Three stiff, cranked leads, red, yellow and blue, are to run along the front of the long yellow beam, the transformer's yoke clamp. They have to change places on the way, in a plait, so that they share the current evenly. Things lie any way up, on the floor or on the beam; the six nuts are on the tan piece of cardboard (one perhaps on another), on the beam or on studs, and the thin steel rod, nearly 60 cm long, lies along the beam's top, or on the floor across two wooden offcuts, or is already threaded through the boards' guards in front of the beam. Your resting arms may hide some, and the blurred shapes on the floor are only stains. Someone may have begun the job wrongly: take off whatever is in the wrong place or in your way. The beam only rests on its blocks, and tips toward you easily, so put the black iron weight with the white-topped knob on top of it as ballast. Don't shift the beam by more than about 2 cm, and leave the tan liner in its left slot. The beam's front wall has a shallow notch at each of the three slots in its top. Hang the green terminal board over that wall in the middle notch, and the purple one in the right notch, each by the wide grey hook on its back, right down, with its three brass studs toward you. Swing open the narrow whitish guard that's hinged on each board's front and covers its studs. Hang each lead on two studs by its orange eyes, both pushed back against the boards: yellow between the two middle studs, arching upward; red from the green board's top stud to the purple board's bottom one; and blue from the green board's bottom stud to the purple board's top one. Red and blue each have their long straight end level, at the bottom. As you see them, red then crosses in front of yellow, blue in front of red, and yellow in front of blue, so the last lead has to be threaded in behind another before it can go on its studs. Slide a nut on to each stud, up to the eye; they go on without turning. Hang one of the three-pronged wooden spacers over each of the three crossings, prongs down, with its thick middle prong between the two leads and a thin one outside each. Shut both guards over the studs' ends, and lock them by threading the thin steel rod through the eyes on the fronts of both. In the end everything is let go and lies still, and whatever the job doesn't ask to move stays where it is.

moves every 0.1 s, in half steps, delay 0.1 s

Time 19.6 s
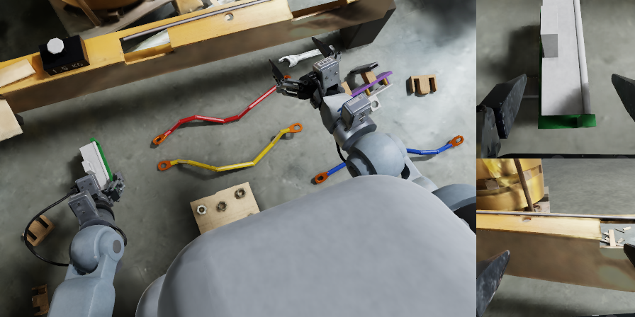C580 R526708348453528584587501548102e610681208 L411776284473579555590501543076e427679160

hold
Le491496501
Le491496501
L497498503
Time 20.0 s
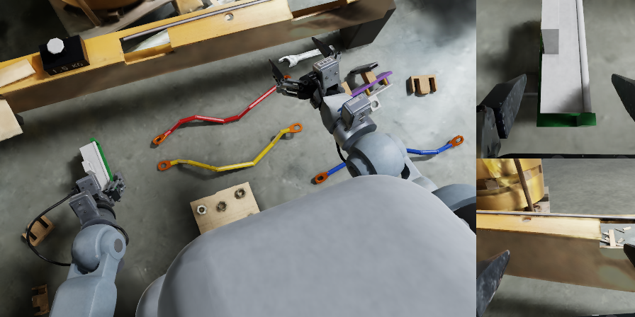C580 R526708348453528584587501548102e610681208 L411777284473580554590500544076e428679161

hold
hold
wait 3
L493514508
L485530516503500499500
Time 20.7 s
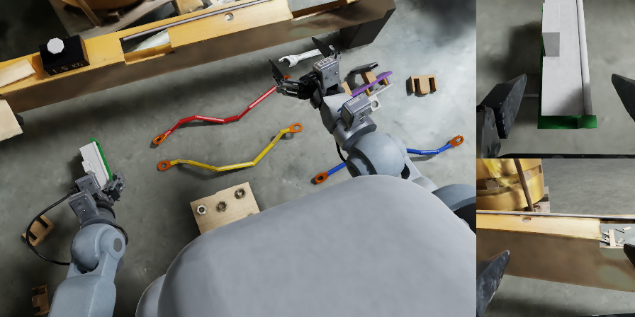C580 R526708348453528584587501548102e610681208 L411777285473579554590501544076e427679162

L483540521
L484540519
L490528515
L490522513
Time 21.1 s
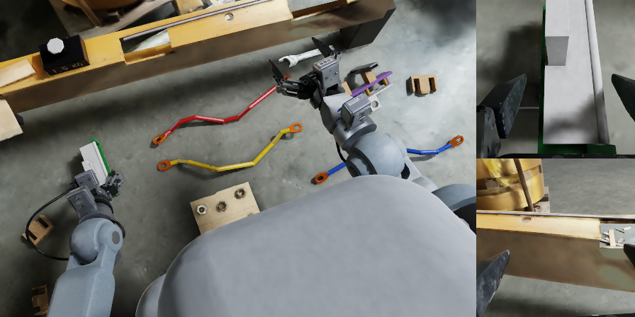C580 R526708348453528584587501548102e610681208 L408783288473579555590500544076e427682166

L495522513
L495520513
L496516511
L497510507
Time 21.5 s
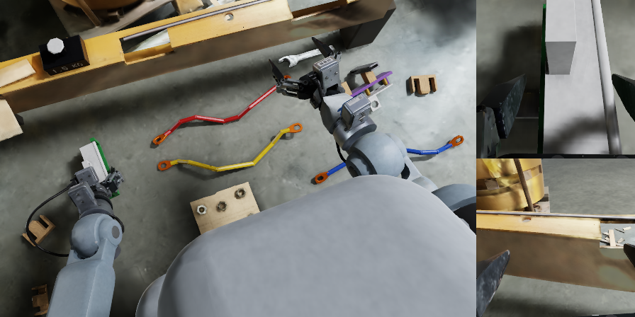C580 R526708348453528584587501548102e610681208 L406787291473579555590500544076e427685169

L500508506
L501510509
L498512510
L498512510
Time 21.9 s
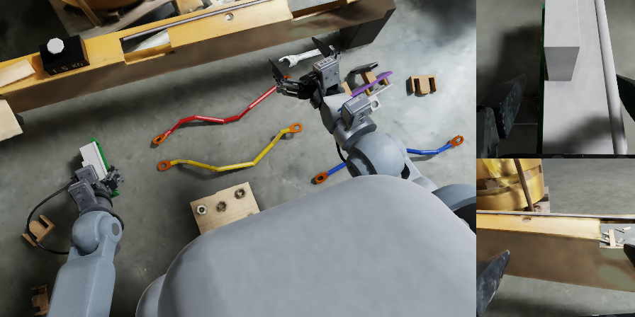C580 R526708348453528584587501548102e610681208 L405789292473579555590500544076e428686171

L500508504
L502504501
L502500501
hold
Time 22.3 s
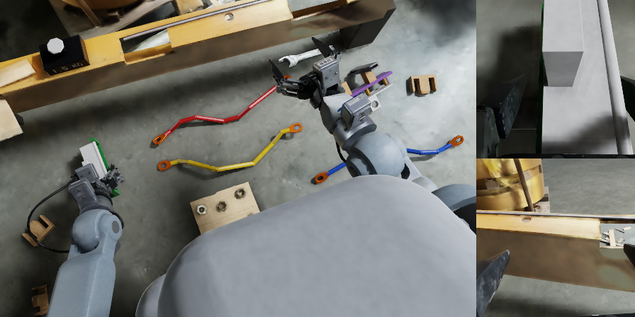C580 R526708348453528584587501548102e610681208 L405791293473579555590500544076e428687172

L502500501500500500460
L502500501500500500460
L502500501500500500460
L500500500500500500460
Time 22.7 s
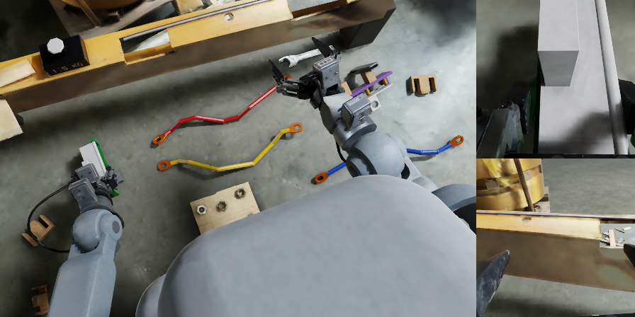C580 R526708348453528584587501548102e610681208 L405791293473579555590500544054e428687172

L500500500500500500460
L500500500500500500460
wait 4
L500470500
L500438500
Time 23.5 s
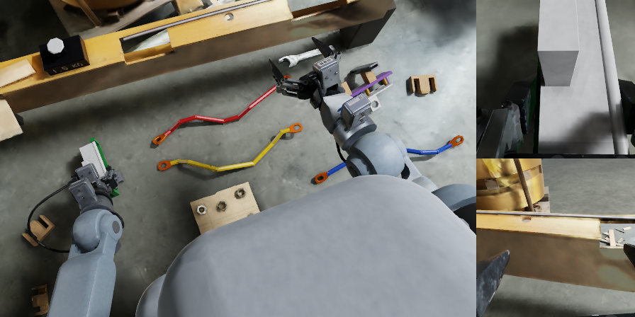C580 R526708348453528584587501548102e610681208 L405790292473579555590500544054e427686172

L506434507509514504490
L514450508517526507490
L522480494516532509490
L529492492516534509490
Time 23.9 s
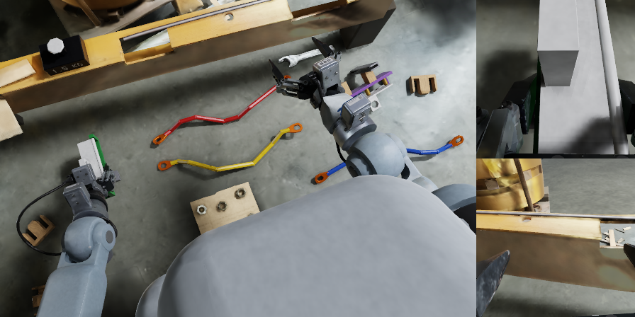C580 R526708348453528584587501548102e610681208 L407780293478574563594500533054e423680167

L527498492516534509490
L524500488514534508490
L522498489513534510490
L521496491515534510490
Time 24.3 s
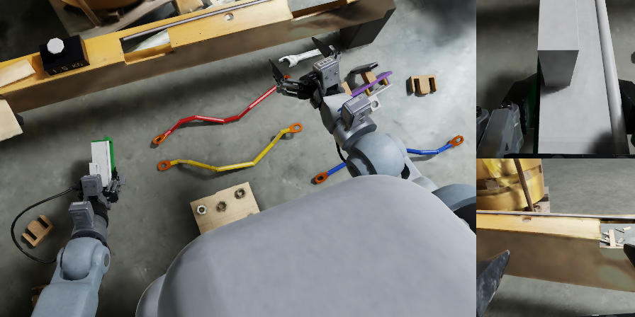C580 R526708348453528584587501548102e610681208 L413779292491565575600504509054e417674164

L523496492515534510490
L521498491513534510490
L519494497515534510490
L517490500514534512490
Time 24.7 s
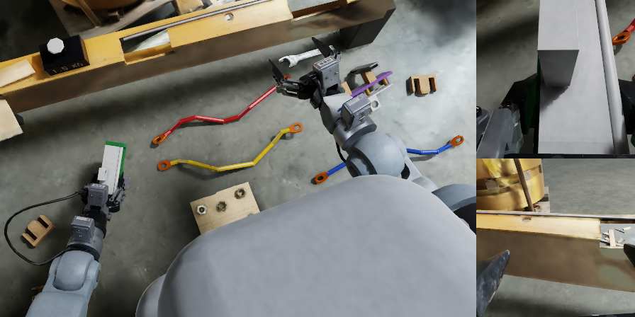C580 R526708348453528584587501548102e610681208 L419778291506557582598511485054e413671165

L516490502514534514490
L517488505514534514490
L516484509514534514490
L516482509513532516490
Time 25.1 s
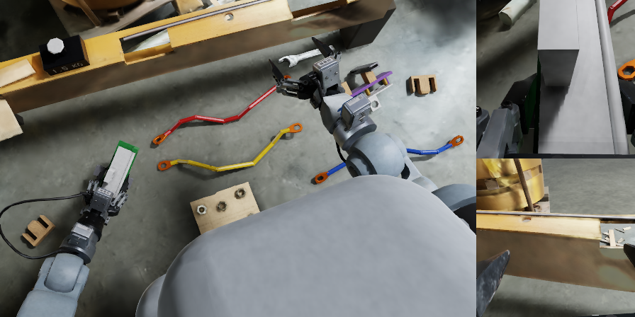C580 R526708348453528584587501548102e610681208 L423776291522550584590523462054e410670168

L514480512513532516490
L516480513511532515490
L513476516512532518490
L514474519511532520490
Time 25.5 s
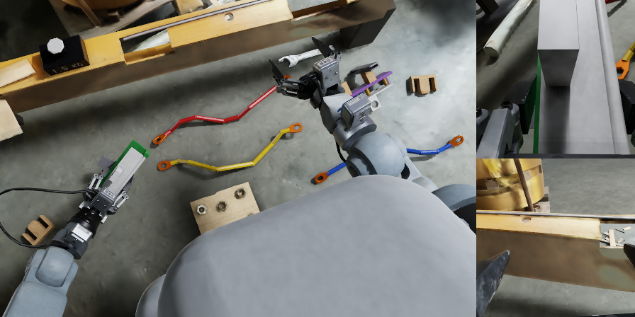C580 R526708348453528584587501548102e610681208 L427773292536547581575536445054e407670172

L516474519511532520490
L516470519511532520490e489498517
L515468521511532522490
L514466525511530522490
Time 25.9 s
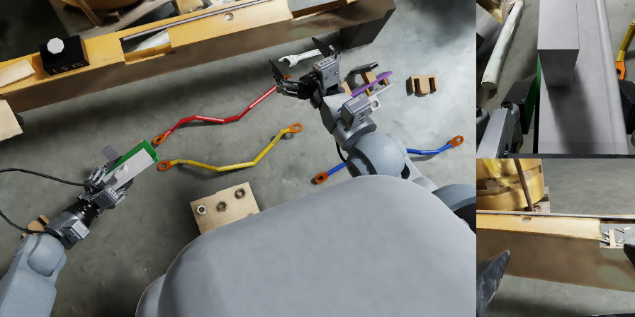C580 R526708348453528584587501548102e610681208 L431769294548548574554550432054e404669176

L517462526513530522490
L521466522511530522490
L523466522510530523490
L521466523509528525490
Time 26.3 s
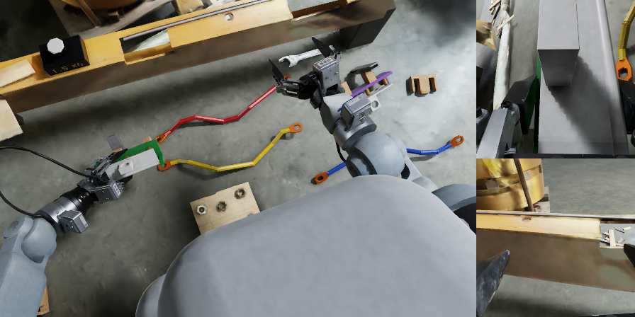C580 R526708348453528584587501548102e610681208 L434765297554553566529561427054e401667179

L523464524509526525490
L523466522509528525490
L523464522510526528490e477476521
L521466523510524530490e475474520
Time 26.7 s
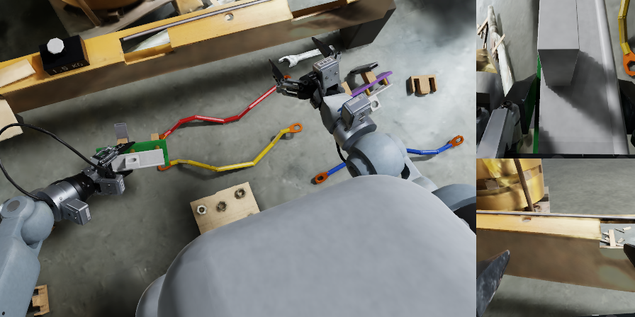C580 R526708348453528584587501548102e610681208 L437760301555561558502568427054e398665182

L526464521508526529490
L529466520508524527490
L525464523510522530490
L526464521509522532490
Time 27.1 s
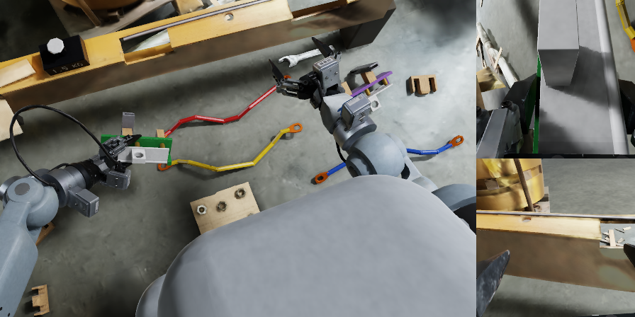C580 R526708348453528584587501548102e610681208 L441755304549570552475569432054e394661185

L526460526510522530490
L526458528510520530490
L524458531509518532490
L528456533511518532490
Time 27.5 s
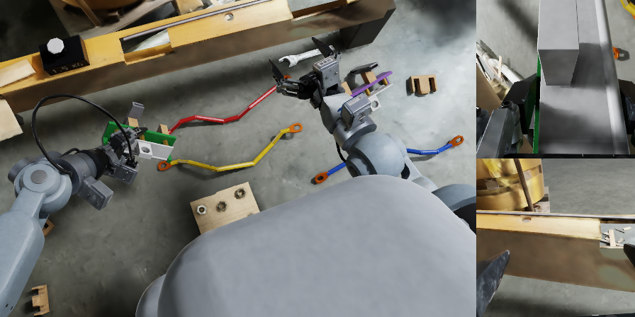C580 R526708348453528584587501548102e610681208 L443750308538578549450562440054e393661188

L527452535511518532490
L525452534508516533490
L523450539510514534490
L525448540513514533490
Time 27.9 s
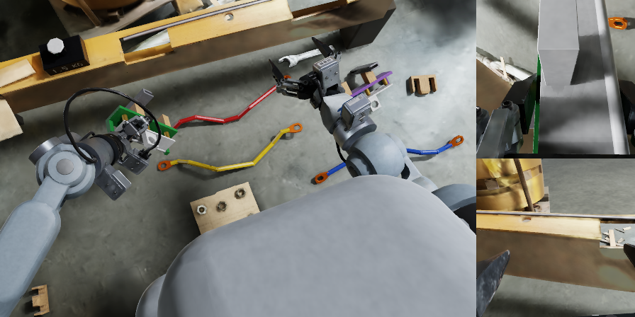C580 R526708348453528584587501548102e610681208 L446743314523584550429549450054e394665195

L525448540512514535490
L522448541510512534490
L523446544510512534490
L520446542512512535490
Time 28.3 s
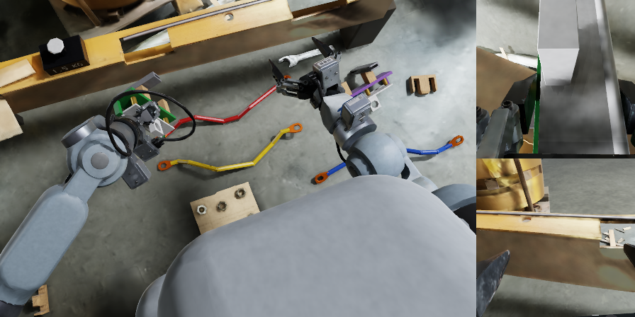C580 R526708348453528584587501548102e610681208 L448734322505584554415531459054e397671205

L521448543512512535490
L520450541510510534490
L521450543510510534490
L520450542511512537490
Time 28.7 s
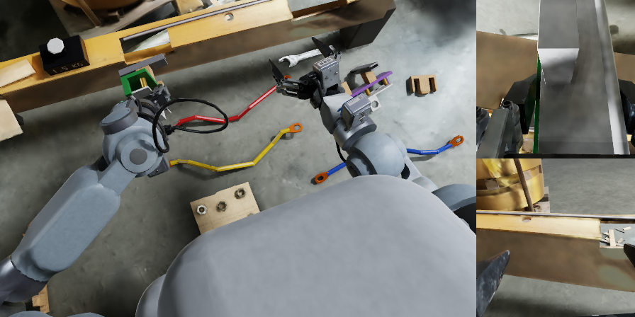C580 R526708348453528584587501548102e610681208 L451725330487579560407510466054e402677217

L513470527506508522490
L505490509502502505490
L496498500
hold
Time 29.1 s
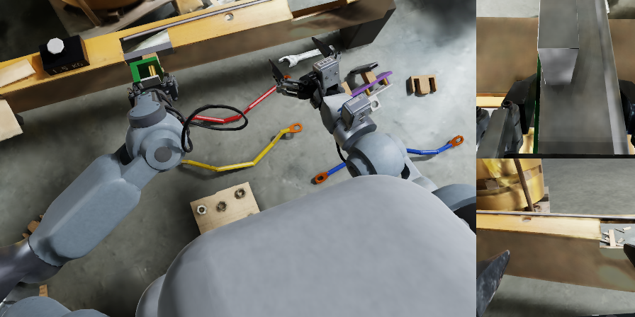C580 R526708348453528584587501548102e610681208 L453720334480575563405500470054e405679224

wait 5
L496510509502502501490
L493522517504502501490
L492524510
L497526501
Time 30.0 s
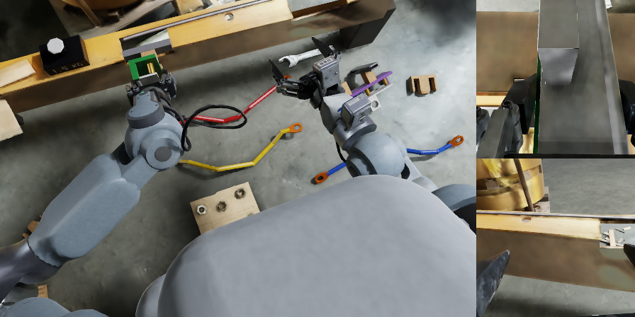C580 R526708348453528584587501548102e610681208 L452721336480573565404500471054e405679224

L500524500
L501528496
L501520496
L501518498
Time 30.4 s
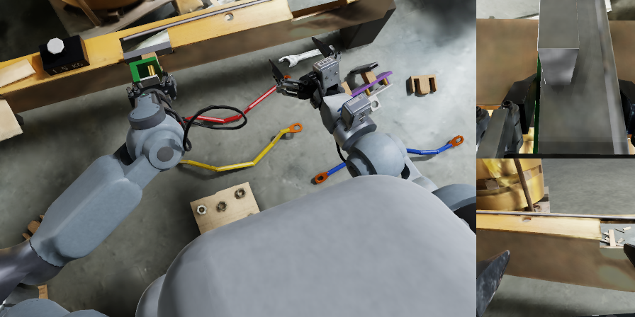C580 R526708348453528584587501548102e610681208 L452725336480573565404500471054e405679223

L500518500500500500490
L501520498
L501522498
L501516498500500500490
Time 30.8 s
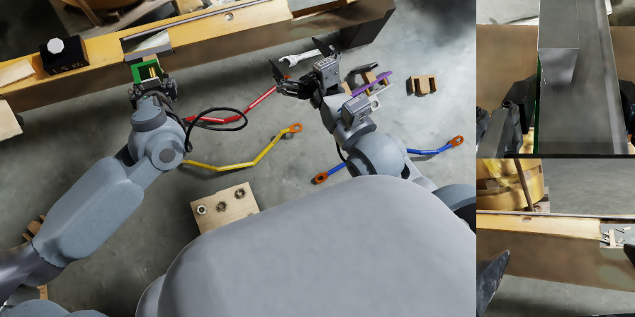C580 R526708348453528584587501548102e610681208 L452728336480573566404500471054e405679222

L501510498
L503504499
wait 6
L500506500
L499512502502500501490
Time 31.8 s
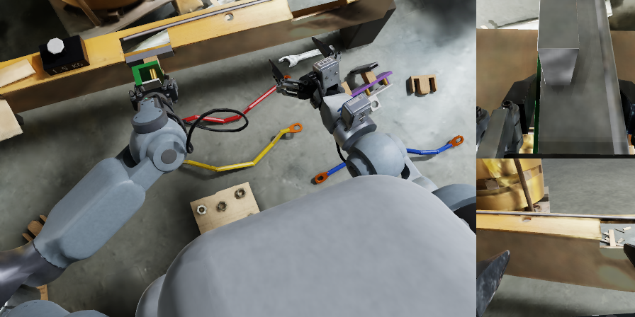C580 R526708348453528584587501548102e610681208 L452729336480573566404500470054e405680222

L499510502
L500512500
L500512500
L500516500
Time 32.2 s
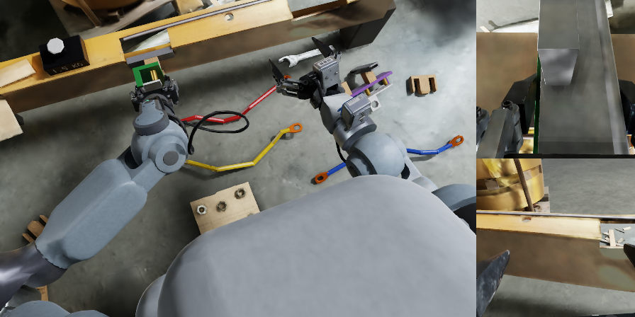C580 R526708348453528584587501548102e610681208 L452731336480572566404500471054e405680221

L500510500
hold
hold
hold
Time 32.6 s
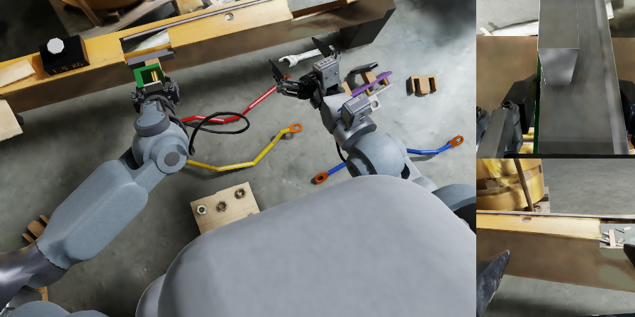C580 R526708348453528584587501548102e610681208 L452732336479572566404500470054e406680221

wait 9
R515506500488506497500 L500504500500500500518
R530512501477512497500 L500504500500500500518
R537506504474516496500 L500504500500500500516
R541506506472518495500e496514520 L499502497500500500506
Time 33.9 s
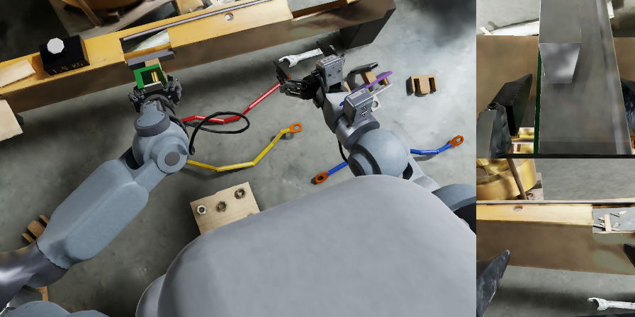C580 R530711347458539582590505543102e609682208 L452732337479572566404500470068e406680221

R538502507474516496500e503516531 L506478481
R536502506476514495500 L511456461
R526498506484510498500 L513454467
R527500507481512499500e589476590 L516466459505500493500
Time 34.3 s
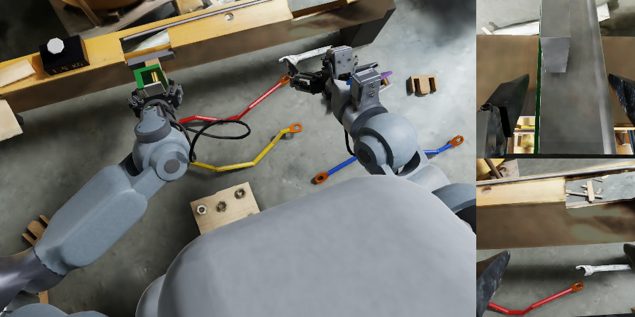C580 R538714347469556577594509532102e609685214 L453728332479572566405500470071e405680219

R538512502474514494500e625454628 L516472444508496486500
R525506502484506491500e587462595 L515482457506498490500
R525508502483506493500 L516492459510498485500e493494437
R538522496474512496500 L516500448515494474500e486480410
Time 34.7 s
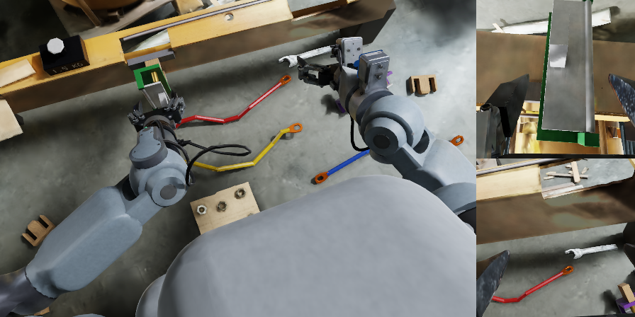C580 R544716347476568569597511522102e625679231 L456723324483570570405508469071e402677210

R555524503473514491500e547464581 L513510441515492467500
R559528502474512490500e546458574 L512506455517492468500
R558534500478508489500 L505506467517492468500
R556538499482506491500 L503508477517492468500
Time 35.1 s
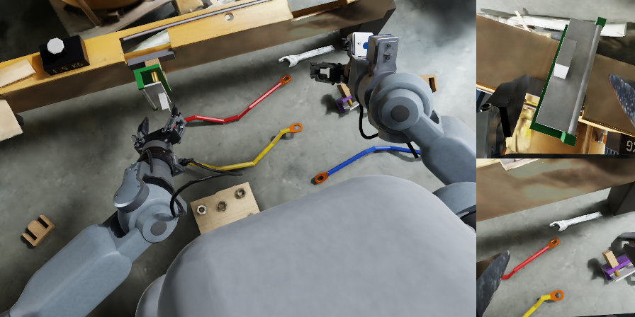C580 R553722345485581556599510512102e633673244 L459724316495563578412534467071e399672194

R554542494484504491500e539448531 L497508481517490468500
R555544492484502491500e547432534 L496512483517490468500
R553548487486498492500 L493514484516490470500
R551550486486498492500 L493516484516490470500
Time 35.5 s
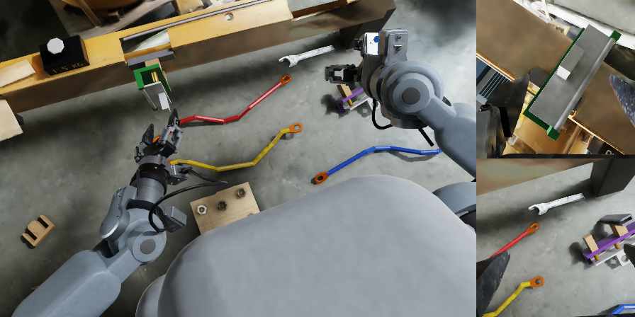C580 R563730344490588547599506510102e639664249 L460725313504551586425558468071e397665184

R555550488487500490500e530440527 L493514484517492468500
R552546489489500491500e534430539 L493514484516492470500
R535532488491500494500 L491512490509494484500e521506465
R527530487491500496500 L495512491508494486500e528514464
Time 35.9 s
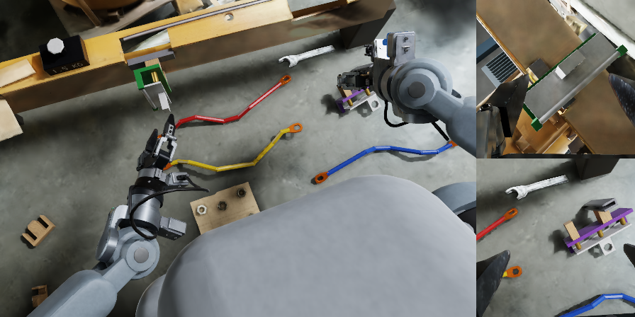C580 R572739342494592539599502510102e644654254 L460726310509539592441576473071e398663178

R527528492493500497500e516450535 L496504494512494481500
R530528490493500495500e521436545 L493510491509494482500
R525522491494498493500 L494508493504496489500
R510514491 L497506492509494482500e536518465
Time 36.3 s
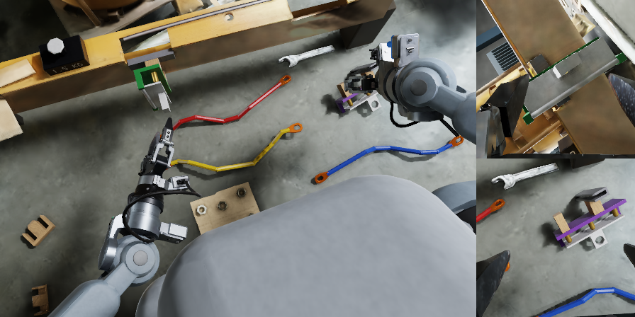C580 R577743340496593535599500510102e647645259 L460727309510532594452584477071e403665173

R501504498e508458533 L497504490516492472500e554528453
Re509446542 L491516484515490467500
R504500500 L489516485516490470500
R501504496 L493516486516490470500
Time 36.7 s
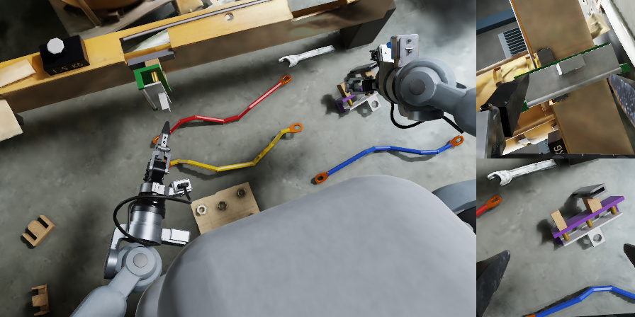C580 R578744340497594535599499510102e648639265 L460727307511518598471595486071e411670166

Re501474520 L495516485517490468500e562536473
Re501462529 L494516487517490468500e565536477
L493518486517490468500
L492514493509494482500
